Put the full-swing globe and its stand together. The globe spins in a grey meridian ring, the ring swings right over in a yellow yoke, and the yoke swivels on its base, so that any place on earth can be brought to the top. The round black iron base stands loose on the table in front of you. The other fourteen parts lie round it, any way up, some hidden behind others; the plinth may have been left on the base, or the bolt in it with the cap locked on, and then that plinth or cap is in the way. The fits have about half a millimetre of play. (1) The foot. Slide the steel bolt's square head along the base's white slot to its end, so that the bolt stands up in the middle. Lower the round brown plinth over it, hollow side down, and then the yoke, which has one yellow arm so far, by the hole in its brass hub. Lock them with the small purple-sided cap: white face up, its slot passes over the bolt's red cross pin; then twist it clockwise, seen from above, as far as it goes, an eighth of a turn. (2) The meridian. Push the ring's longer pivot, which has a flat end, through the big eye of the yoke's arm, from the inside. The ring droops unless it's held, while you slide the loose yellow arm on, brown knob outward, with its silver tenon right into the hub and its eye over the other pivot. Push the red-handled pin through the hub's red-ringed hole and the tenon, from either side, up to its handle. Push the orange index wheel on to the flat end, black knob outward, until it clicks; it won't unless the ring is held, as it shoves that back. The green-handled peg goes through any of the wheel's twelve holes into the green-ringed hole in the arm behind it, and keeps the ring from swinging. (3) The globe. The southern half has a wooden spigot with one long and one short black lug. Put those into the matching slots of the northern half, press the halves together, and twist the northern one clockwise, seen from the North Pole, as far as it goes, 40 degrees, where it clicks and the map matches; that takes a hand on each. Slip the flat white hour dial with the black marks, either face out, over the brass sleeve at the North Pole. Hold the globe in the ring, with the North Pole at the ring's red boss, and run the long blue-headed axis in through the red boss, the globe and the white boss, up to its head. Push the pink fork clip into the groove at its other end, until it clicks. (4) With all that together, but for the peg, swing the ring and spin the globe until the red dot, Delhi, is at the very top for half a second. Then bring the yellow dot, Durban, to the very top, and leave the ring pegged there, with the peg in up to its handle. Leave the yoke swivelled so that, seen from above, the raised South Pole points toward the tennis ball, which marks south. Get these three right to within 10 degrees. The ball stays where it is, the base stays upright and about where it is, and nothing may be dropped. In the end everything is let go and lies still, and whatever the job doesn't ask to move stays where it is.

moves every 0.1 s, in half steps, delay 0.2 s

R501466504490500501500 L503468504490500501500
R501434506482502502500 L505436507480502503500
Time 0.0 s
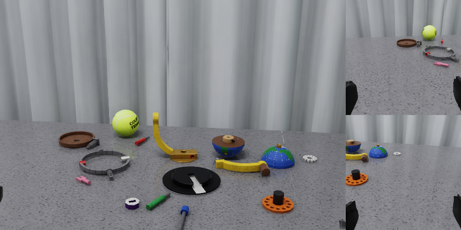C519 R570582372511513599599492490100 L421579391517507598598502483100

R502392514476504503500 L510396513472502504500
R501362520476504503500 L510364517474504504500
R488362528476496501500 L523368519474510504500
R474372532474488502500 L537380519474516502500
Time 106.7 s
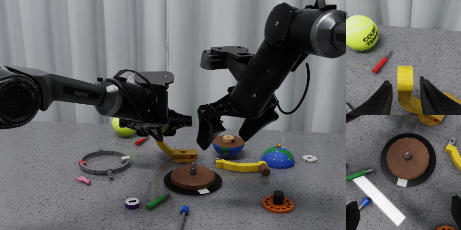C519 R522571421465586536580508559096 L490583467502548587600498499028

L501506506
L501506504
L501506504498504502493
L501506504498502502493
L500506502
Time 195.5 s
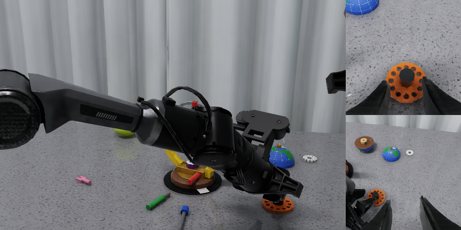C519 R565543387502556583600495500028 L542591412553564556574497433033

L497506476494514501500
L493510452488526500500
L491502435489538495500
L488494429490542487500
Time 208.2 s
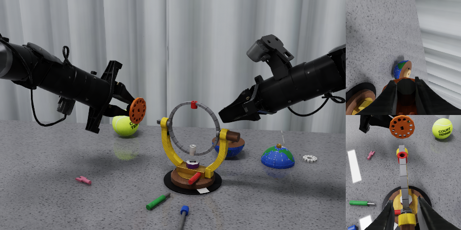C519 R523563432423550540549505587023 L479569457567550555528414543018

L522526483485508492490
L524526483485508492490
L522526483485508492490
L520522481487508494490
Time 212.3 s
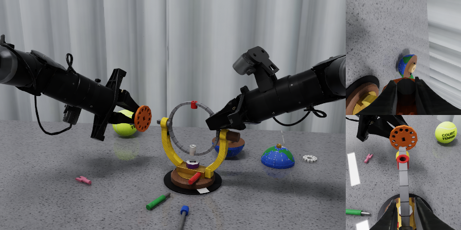C519 R517568436421547540547503588013 L482573455570551550526416548018

hold
hold
hold
R500500500500500500492
R500500500500500500492
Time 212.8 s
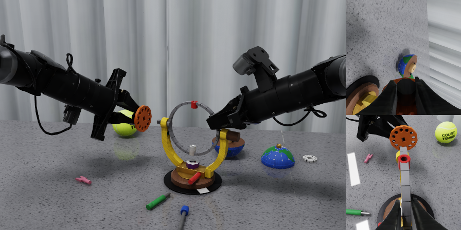C519 R517568436421547540547503588008 L482573455570551550526416548018

R500500500500500500493
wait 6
R500500498509500495493 L506500497
R499500496519500489493 L509500493500498502490
R497502496526502484493 L515500490502496502490
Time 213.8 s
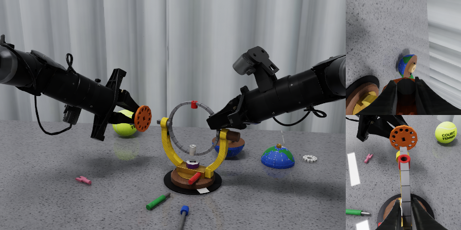C519 R517568436422547540547502588008 L482573455570551550526416548018

R497502494530502484493 L515500490502494502490
R499502496520502487493 L507498495505494503490
R500502498511502492493 L506498497505494503490
L506498497505494503490
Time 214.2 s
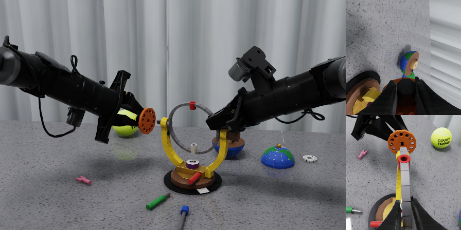C519 R517568436425547546546487588008 L485573453570551550526417549018

L504498499505494503490
L506498497505494503490
L508498497505494503490
L504498499505496503490
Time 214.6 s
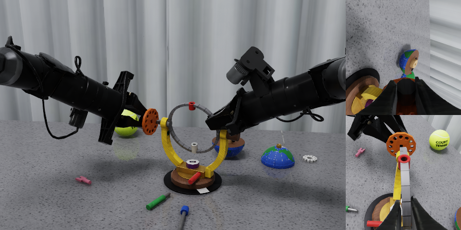C519 R517568436426547548546483587008 L486573451569551551525417549018

L501498504505496503490
L497498506505496503490
L495498507505496503490
L495500507505498503490
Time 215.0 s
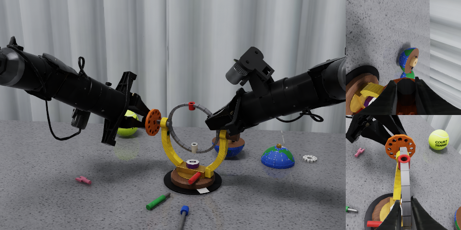C519 R517568435426547549546483587008 L488573450568551552524417549018

L495500507505498505490
L497498505
hold
hold
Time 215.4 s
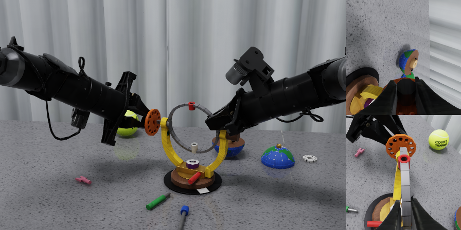C519 R517568435426547549546483587008 L487573451567551553525416549018

hold
hold
L502498500498498498490
L506498499495498497490
L506496499
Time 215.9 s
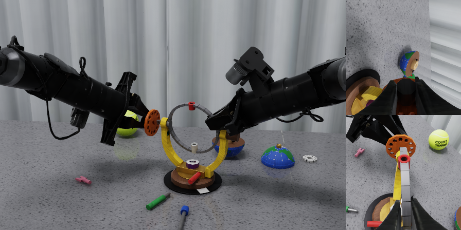C519 R517568435426547549546483587008 L487573451567552554526416548018

L504496499
hold
hold
hold
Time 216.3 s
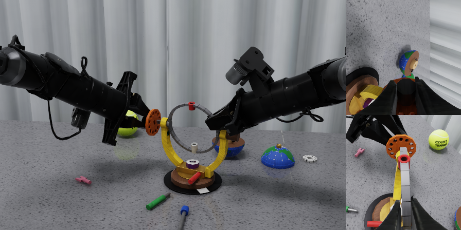C519 R517568435426547549546483587008 L488573451567552554524417550018

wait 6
L504502497
L506502497
L504502497
hold
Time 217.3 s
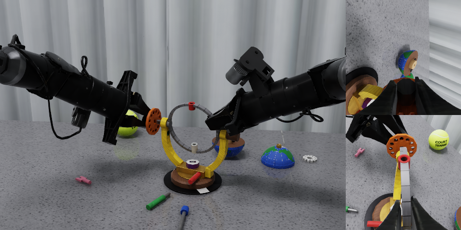C519 R517568435426547549546483587008 L488573451567552554524417550018

L502502500
L504502499
L506502497
L506502499
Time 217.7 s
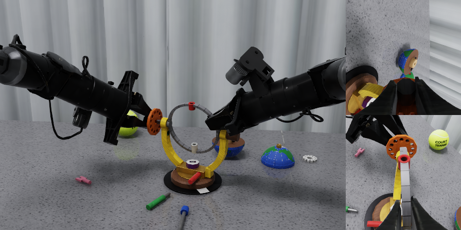C519 R517568435426547549546483587008 L488573450567552553524417550018

L506500499
L508500497
L506502497
L504502497
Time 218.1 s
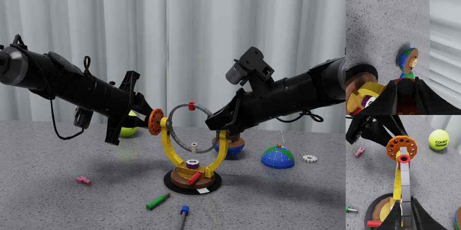C519 R517568435426547549546483587008 L489573450567552553524417550018

hold
hold
hold
hold
